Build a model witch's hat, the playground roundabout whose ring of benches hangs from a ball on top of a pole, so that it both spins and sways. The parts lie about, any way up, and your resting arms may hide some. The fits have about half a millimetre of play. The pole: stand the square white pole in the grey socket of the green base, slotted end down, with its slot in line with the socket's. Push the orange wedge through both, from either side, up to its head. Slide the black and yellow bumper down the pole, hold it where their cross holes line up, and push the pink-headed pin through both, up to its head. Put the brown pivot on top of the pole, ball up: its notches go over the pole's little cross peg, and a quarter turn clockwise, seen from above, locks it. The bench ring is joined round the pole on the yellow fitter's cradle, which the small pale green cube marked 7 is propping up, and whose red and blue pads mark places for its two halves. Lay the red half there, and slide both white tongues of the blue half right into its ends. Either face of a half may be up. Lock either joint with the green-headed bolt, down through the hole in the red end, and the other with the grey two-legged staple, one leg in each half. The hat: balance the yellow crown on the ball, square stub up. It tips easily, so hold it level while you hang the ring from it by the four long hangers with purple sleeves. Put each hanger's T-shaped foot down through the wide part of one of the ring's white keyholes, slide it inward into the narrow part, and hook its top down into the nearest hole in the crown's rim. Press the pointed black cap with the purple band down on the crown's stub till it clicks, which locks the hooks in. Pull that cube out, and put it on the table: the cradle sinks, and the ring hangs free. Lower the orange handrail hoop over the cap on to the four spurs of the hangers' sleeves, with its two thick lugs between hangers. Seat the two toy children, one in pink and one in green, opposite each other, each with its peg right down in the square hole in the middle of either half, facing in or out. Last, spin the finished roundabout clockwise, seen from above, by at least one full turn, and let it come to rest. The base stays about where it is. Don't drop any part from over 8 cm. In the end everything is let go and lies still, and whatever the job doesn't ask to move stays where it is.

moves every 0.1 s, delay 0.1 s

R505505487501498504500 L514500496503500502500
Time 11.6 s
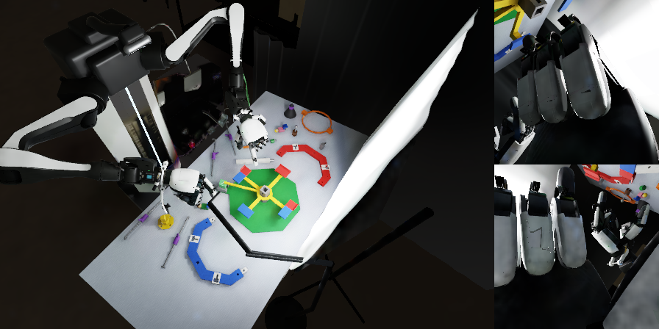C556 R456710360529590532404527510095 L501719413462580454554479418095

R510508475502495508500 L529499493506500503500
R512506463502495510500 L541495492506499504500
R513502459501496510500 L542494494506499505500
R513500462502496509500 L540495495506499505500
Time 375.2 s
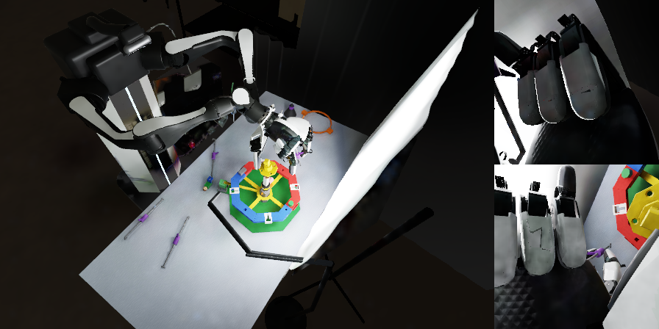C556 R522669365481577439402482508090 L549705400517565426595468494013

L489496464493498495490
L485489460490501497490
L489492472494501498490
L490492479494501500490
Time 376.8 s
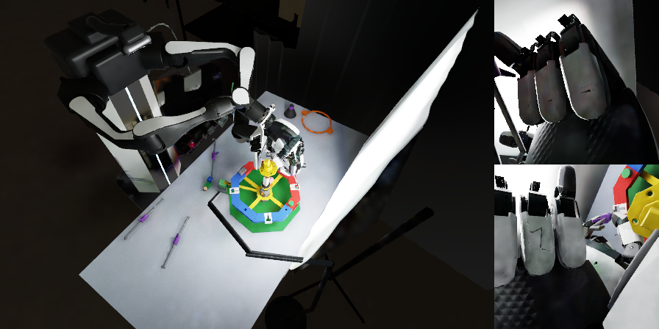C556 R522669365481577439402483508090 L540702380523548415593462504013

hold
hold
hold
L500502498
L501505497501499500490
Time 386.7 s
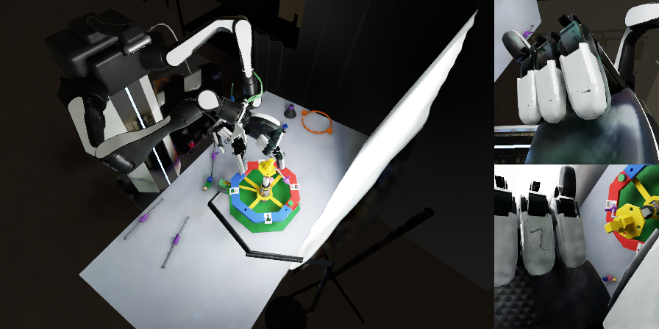C556 R511654357499578437403483481090 L482717419484584448424456453050

L492510509503515487507
L493511509503515486507
L491514508503515487508
L489515507503515488507
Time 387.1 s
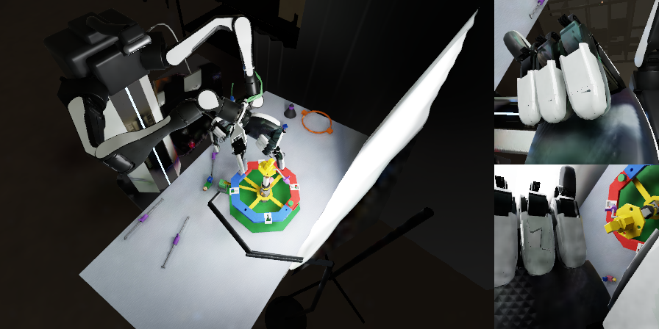C556 R511654357499578437403483481090 L478721423489588454408473470053

L493510503501508493506
L495509503501507494505
L494512506502509493505
L494512506502510493500
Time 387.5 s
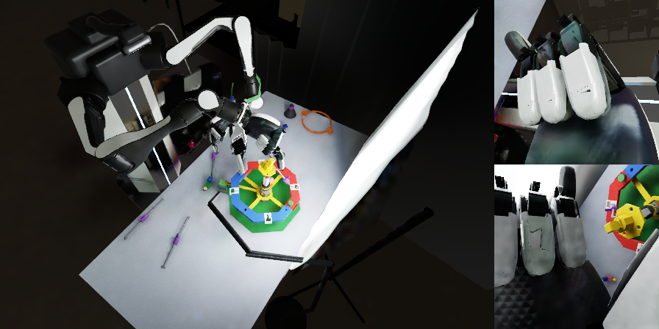C556 R511654357499578437403483481090 L475725425493590457403485483055

L495510504502508494500
L496507502502506495500
L495506502502505496500
L495505502501505497500
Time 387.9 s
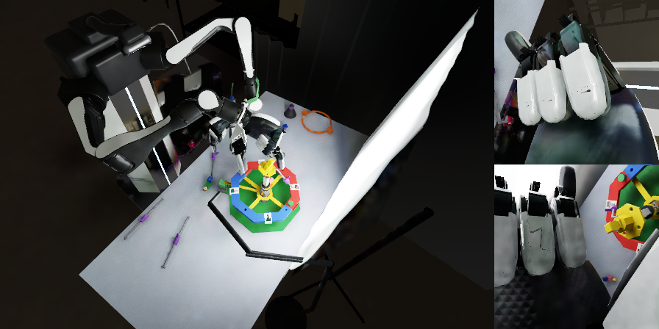C556 R511654357499578437403483481090 L474729427497592461400493493055

L494506503501505497500
L495506503501505497500
L496504502501503498500
L498501500
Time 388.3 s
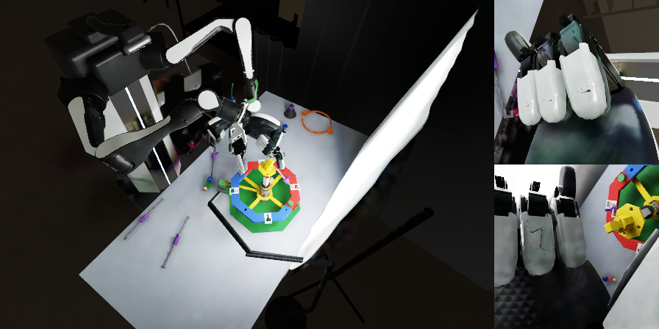C556 R511654357499578437403483481090 L473731428498592462400498500055

hold
hold
hold
hold
L492508502504501499489
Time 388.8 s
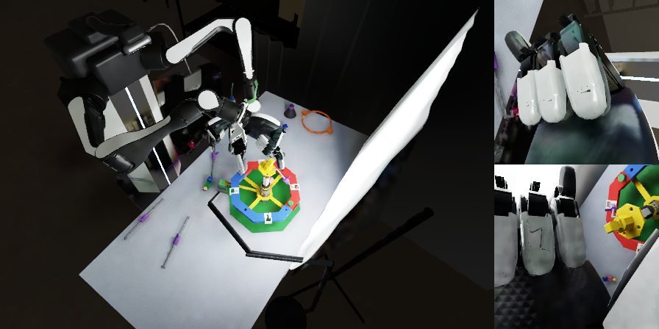C556 R511654357499578437403483481090 L472731428498593462400498500056

L485516504508502499489
L478521504510503499484
L476521504509503500487
L482514501505502500492
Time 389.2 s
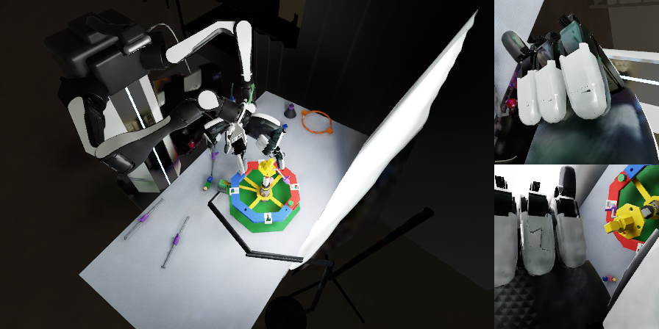C556 R511654357499578437403483481091 L467738430500596474400500502044

L487513502505502500491
L490514503505501499493
L491513502504501499495
L493510502
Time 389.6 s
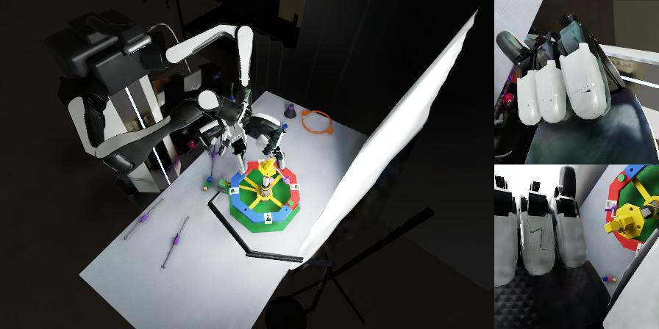C556 R511654357499578437403483481091 L463743431500598481400501503035

L496508501
L499509501
L501509500
L502509500
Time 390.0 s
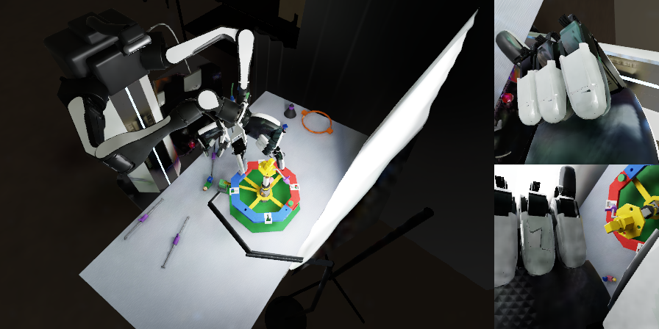C556 R511654357499578437403483481091 L461746431500598482400501505034

L501509500
L501509500
L501506501
L501503501
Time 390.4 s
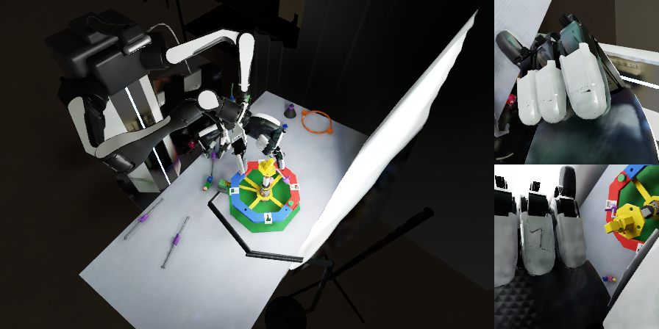C556 R511654357499578437403483481091 L461748431500598482400501505034

L501503501
L501502500501499500467
L501502500501499500467
L499501500500500500482
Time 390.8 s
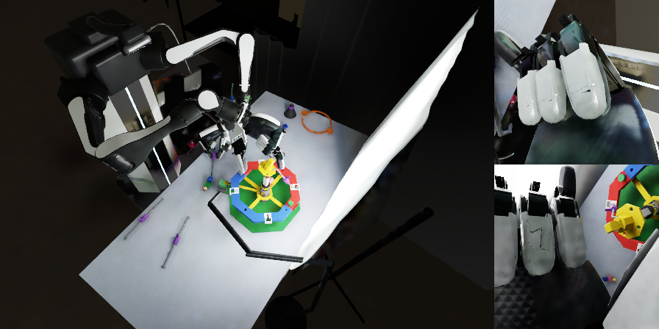C556 R511654357499578437403483481091 L462749431500598482400501504017

L499500501500500500490
L499500501500500500490
L500500501500500500490
hold
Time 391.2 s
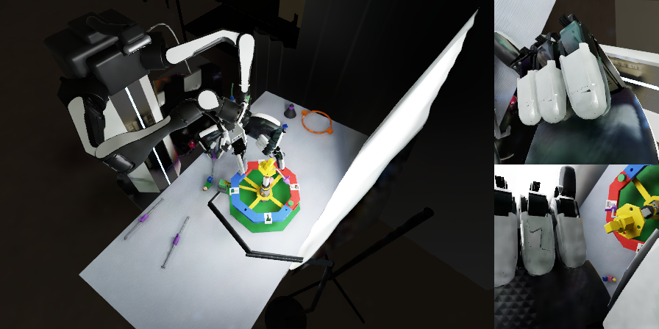C556 R511654357499578437403483481091 L462749431500598482400501504013

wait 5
R502507503501499505500 L500486498500499501490
R504513506502498510500 L500471497500498502490
R506519509503497515500 L498468488497492506490
R507521510503497517500 L500472481496487508490
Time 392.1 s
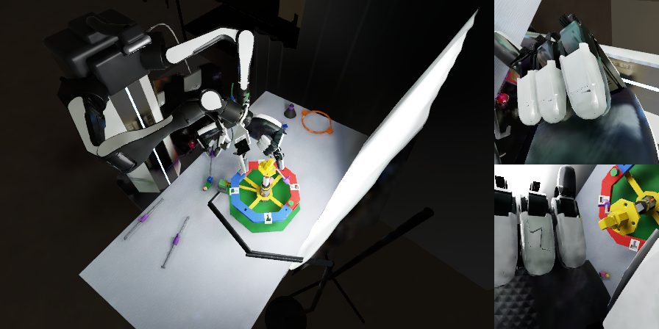C556 R512658359494578438406475478091 L460744431497598483400497501013

R507522512504497517500 L500477478497485510490
R508522513504497517500 L499478476497485512490
R508520513504497516500 L499478476497484512490
R507519512504498515500 L500478477497484512490
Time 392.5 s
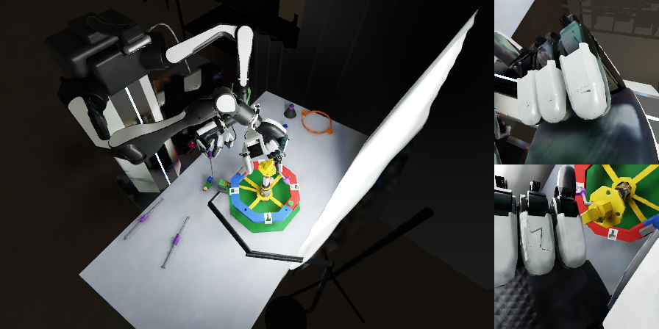C556 R514667362479578441416455471091 L459735422486597478404482481013

R504511509502499509500 L501479477497485512490
R502503505501500503500 L503479477497485512490
R501499503 L501479477497485513490
L498479477497486514490
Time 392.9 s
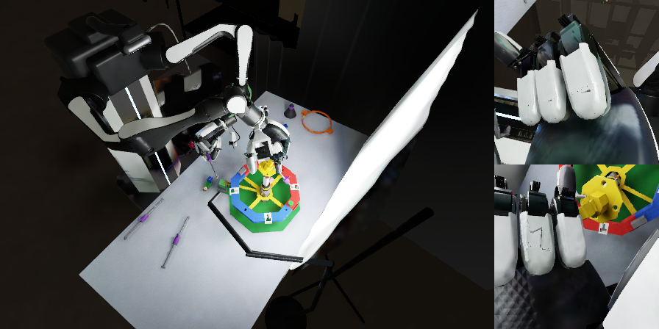C556 R515671365471577443421447468091 L460727413476593471415465461013

L499480477497486514490
L501480478497486513490
L501481480497486513490
L500482480497487514490
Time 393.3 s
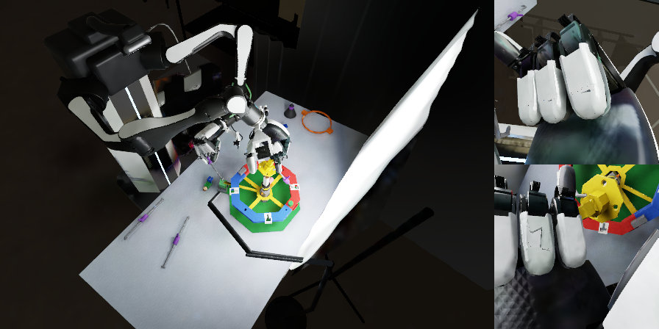C556 R515671365471577443422447468091 L461719405467586462433450446013

L500485481498487515490
L500485482499487515490
L499487483499487515490
L498488484499487515490
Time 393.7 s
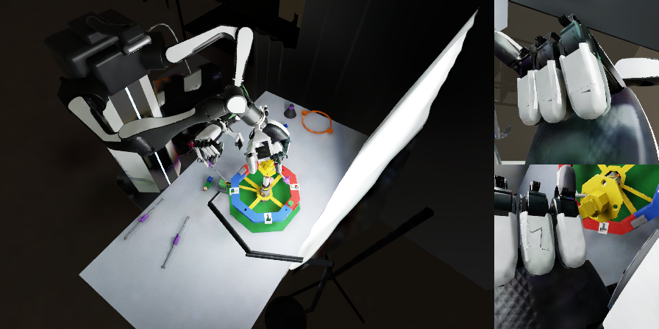C556 R515671365471577443422447468091 L462714398459578454456438435013

L497490485500488516490
L496490486501489516490
L496491486501489517490
L496492487502489517490
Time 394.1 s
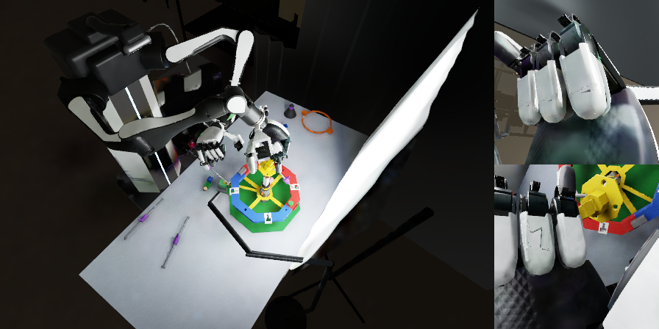C556 R515671365471577443422447468091 L463711393452570447482433428013

L496492488502490517490
L496490489502490517490
L499488489501490517490
L500486490501491517490
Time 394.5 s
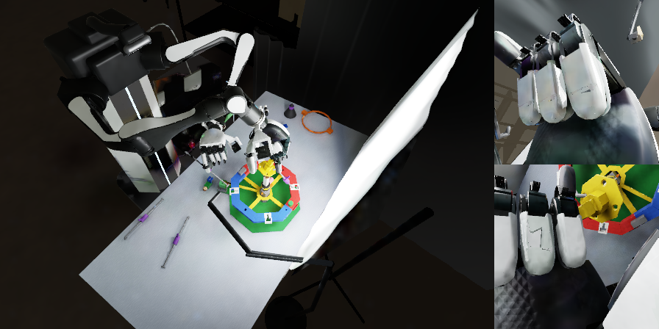C556 R515671365471577443422447468091 L463708389445560441509435425013

L506483491500490517490
L512480493499489516490
L514478495498489516490
L514476496498489516490
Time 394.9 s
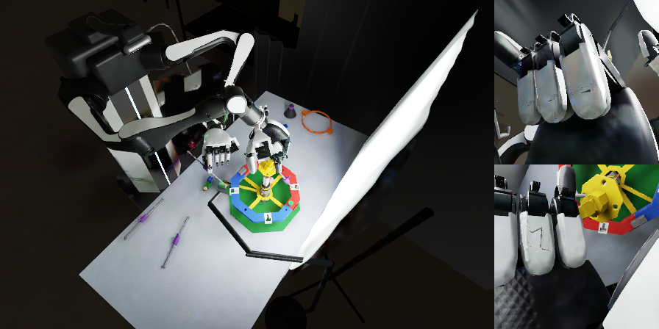C556 R515671365471577443422447468091 L464703385441547434535442427013

L515476497498488515490
L514476498498488515490
L513479500498489516490
L512481501498489516490
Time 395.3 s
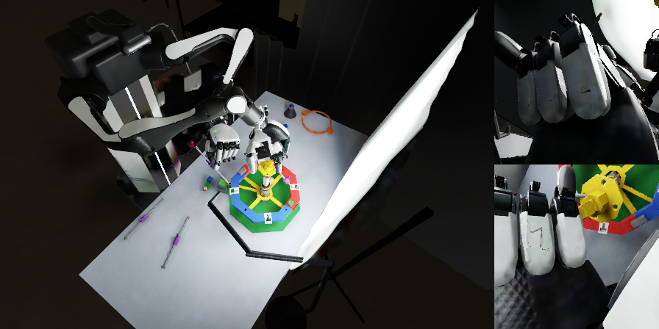C556 R515671365471577443422447468091 L470695384443533425559452435013

L512485502500488515490
L511487502500488516490
L508490501500489516490
L508493500501489516490
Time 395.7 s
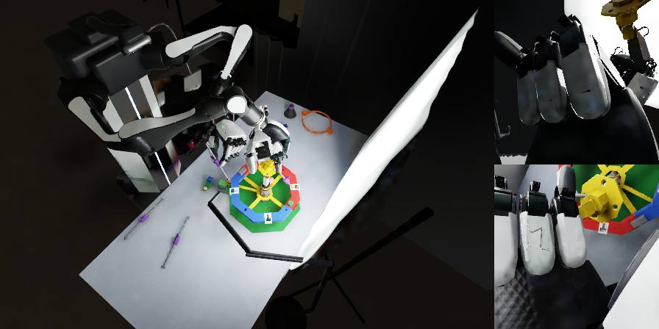C556 R515671365471577443422447468091 L474691385450522416578469445013

L507496499501489516490
L507498498502489516490
L510502497503488515490
L512503495502488515490
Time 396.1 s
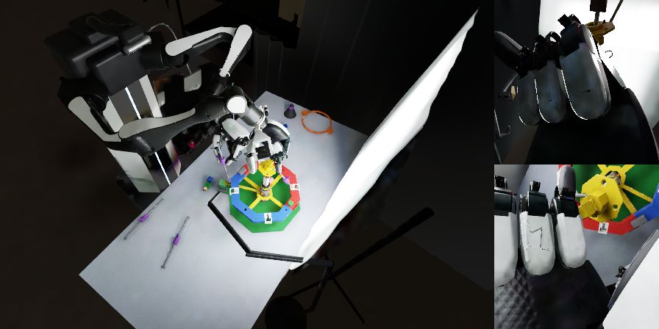C556 R515671365471577443422447468091 L479691386461516409591490459013

L514505492502488514490
L517506491503487514490
L518505489503486514490
L519504487503486513490
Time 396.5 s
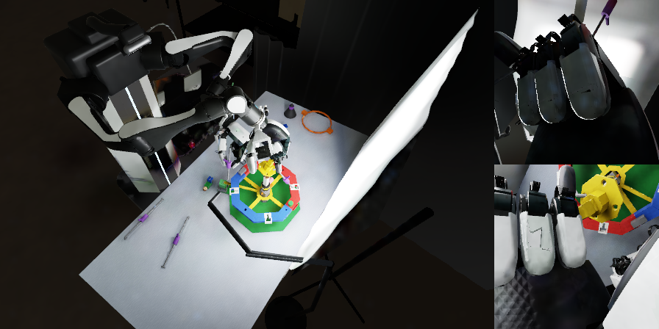C556 R515671365471577443422447468091 L484694384474514404596512476013

L519503485503486512490
L517502485502487511490
L511500489501492507490
L508500491501494506490
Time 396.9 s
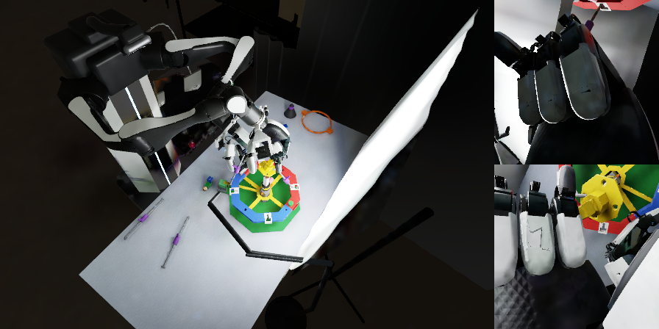C556 R515671365471577443422447468091 L490696380489516402596528494013

L508500491501493507490
L506499493500495504490
L504501495
L503505497500499501490
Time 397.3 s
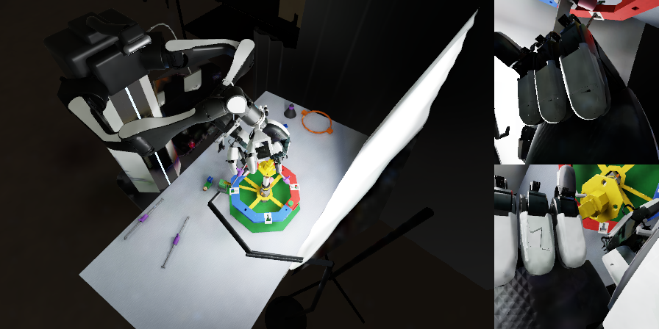C556 R515671365471577443422447468091 L492697377495517402594535501013

L504506498
L504507498
L503507498
L503506499500499501490
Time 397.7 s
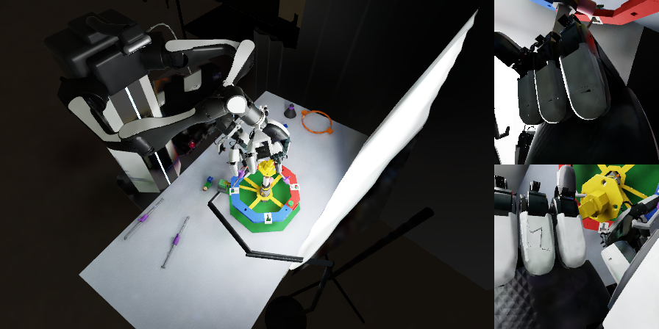C556 R515671365471577443422447468091 L493699377496517402593536502013

L502503499
L502501499
hold
hold
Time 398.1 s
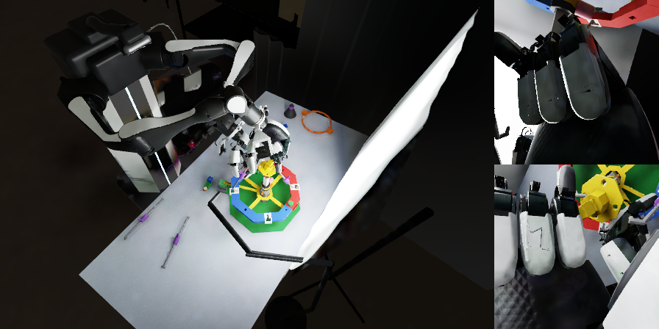C556 R515671365471577443422447468091 L494700377496517402593536502013

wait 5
L499502499
L497505499499501501490
L497507499
L499508500
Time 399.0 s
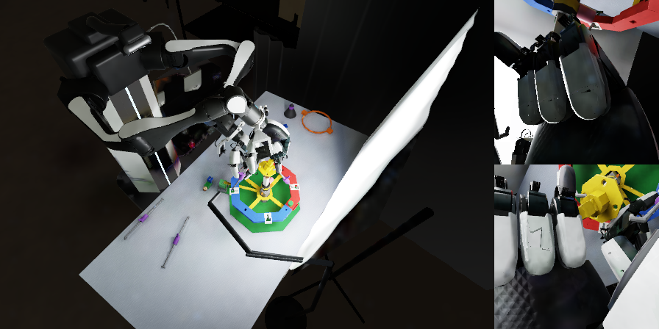C556 R515671365471577443422447468091 L494701376496516401593537502013

L501508500
L501508500500500501490
L501508500
L501508500
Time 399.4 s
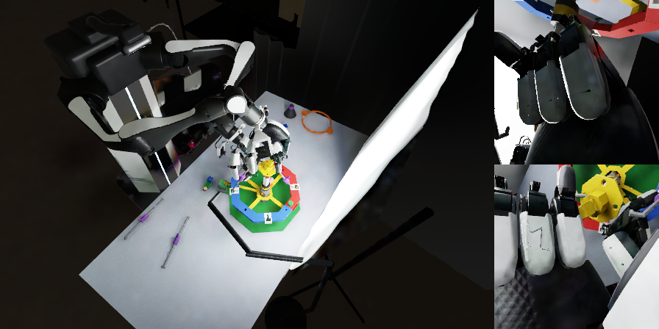C556 R515671365471577443422447468091 L494704376495515401592538502013

L501509501
L500500500500500500490
L500500500
hold
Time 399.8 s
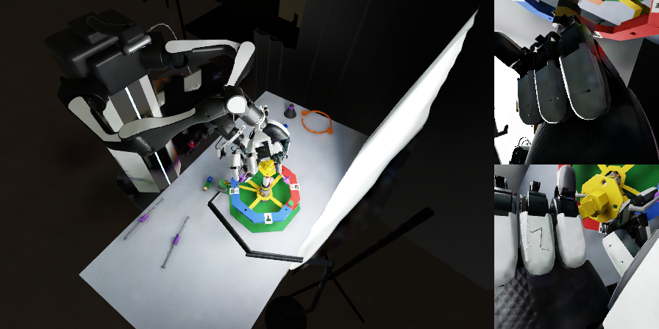C556 R515671365471577443422447468091 L494705376495514401592538501013

hold
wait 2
L503500502499499500490
L505500503499498501490
L504500503
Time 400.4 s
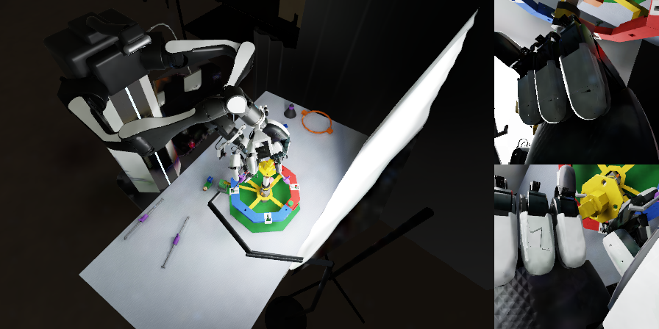C556 R515671365471577443422447468091 L494705376495514401592539501013

L503500502499499501490
L503501502499498501490
L503501502499498501490
L502501502499498502490
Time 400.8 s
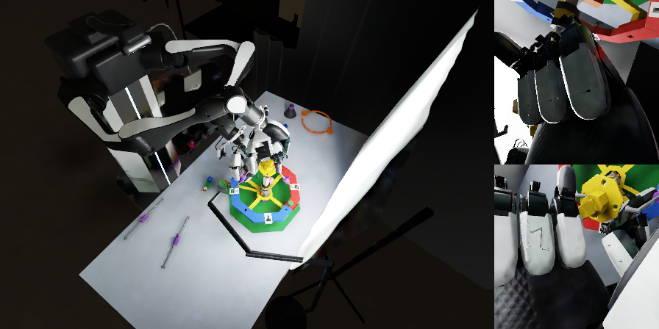C556 R515671365471577443422447468091 L494705376497512401591540502013

L502501502
L502501502500498501490
L503501502499498502490
L503500501
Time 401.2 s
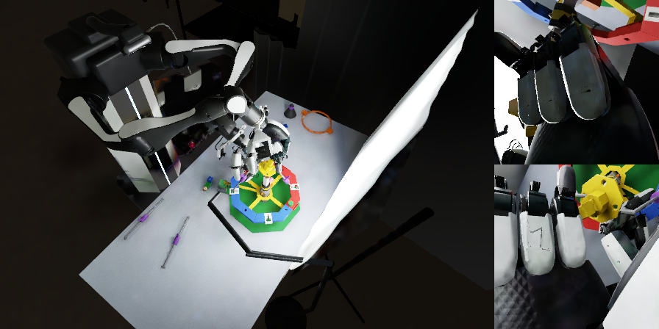C556 R515671365471577443422447468091 L495705376499511401590543504013

L503500501499499501490
L503501502499498501490
L503501502499498502490
L503501502
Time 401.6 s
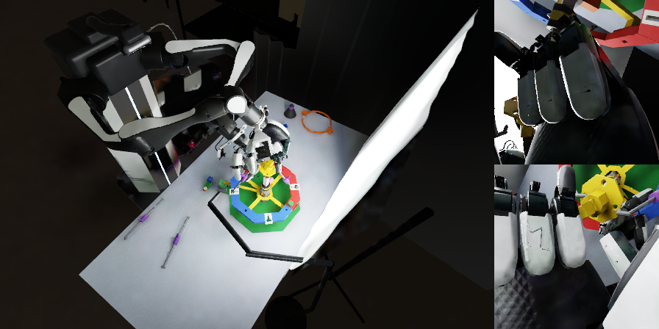C556 R515671365471577443422447468091 L495705376500510400589544505013

L503501502500498502490
L503500502499498502490
L500502500
L497503498
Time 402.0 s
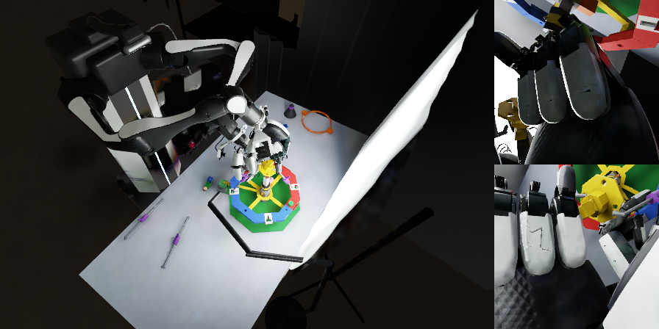C556 R515671365471577443422447468091 L496705377502509400588547506013

L497503498
L500503500
L500505501
L500504501
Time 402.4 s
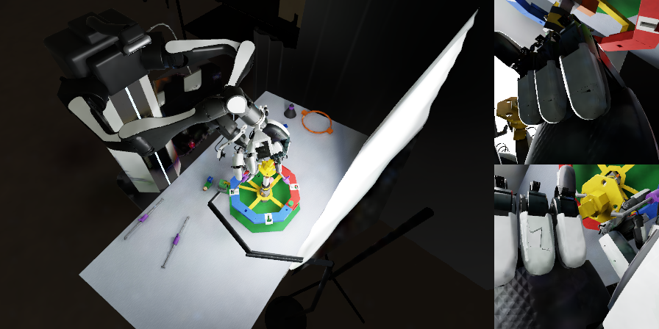C556 R515671365471577443422447468091 L496705376503508400588547507013

L500500500
L500500500500500500490
hold
hold
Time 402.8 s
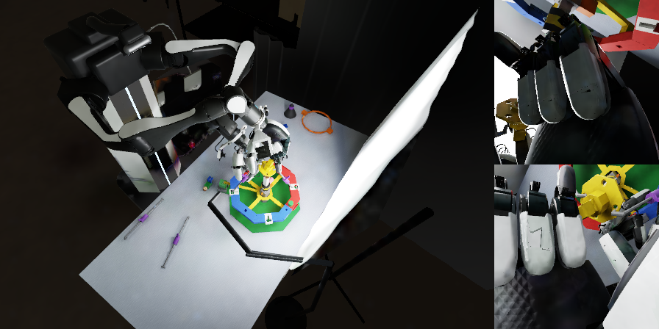C556 R515671365471577443422447468091 L496706376503508400588547507013

hold
L501497501
L501494501
L502493502
L501493501
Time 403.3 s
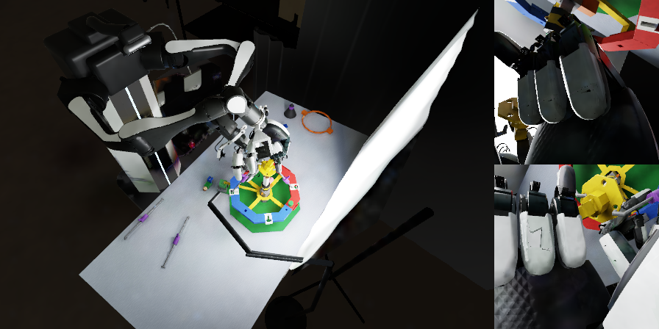C556 R515671365471577443422447468091 L496705376502508400588547506013

L499495500500500499490
L496497498500501498490
L494498497500502498490
L494498497501502497490
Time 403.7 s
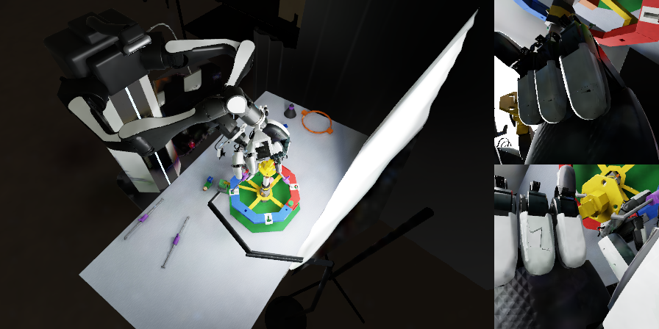C556 R515671365471577443422447468091 L496703376503508400589546506013

L494498498501502497490
L494497498500503497490
L495497498501503497490
L496497498501502496490
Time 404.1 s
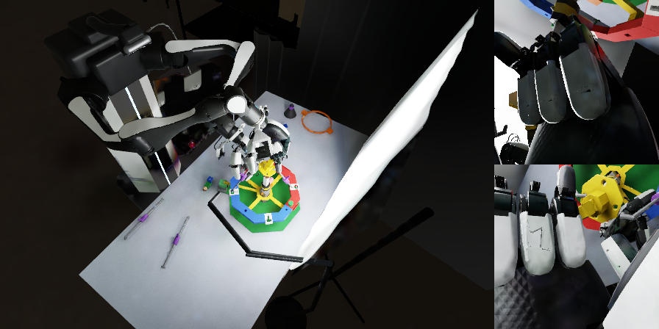C556 R515671365471577443422447468091 L495703376500510400591542504013

L496496498500502496490
L494497498501503496490
L494498499501502497490
L497501499
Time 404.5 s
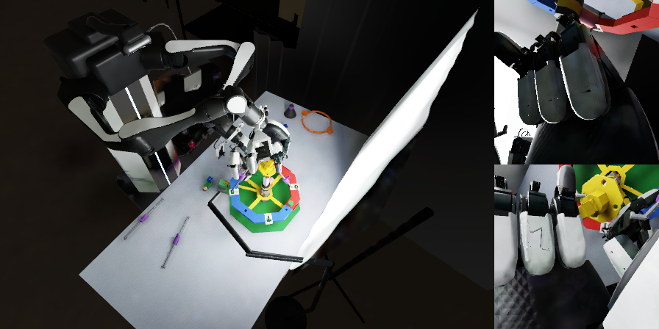C556 R515671365471577443422447468091 L493702375498511401593537503013

L498504499
L500506499
L500508500
L501508500
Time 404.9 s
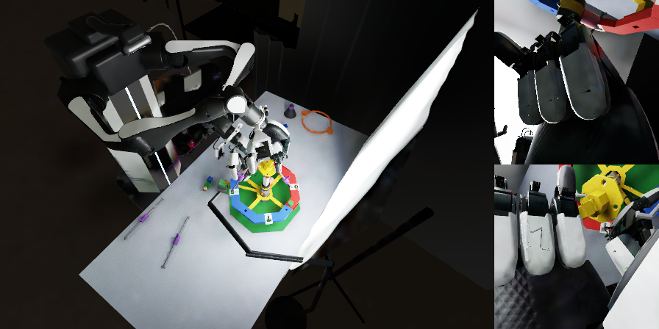C556 R515671365471577443422447468091 L493702375498511401593536502013

L501509500501500501490
L500509500
L500509500
L500500500500500500490
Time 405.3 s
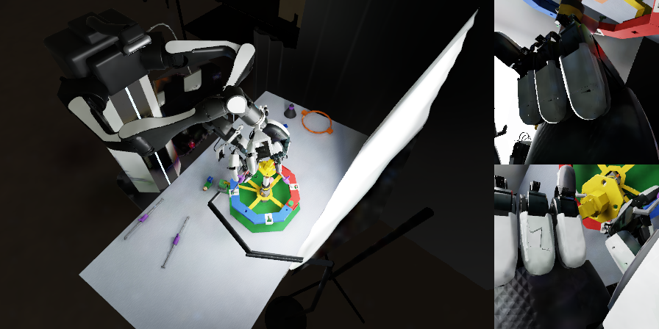C556 R515671365471577443422447468091 L493704375498509400593536502013

L500500500
hold
hold
hold
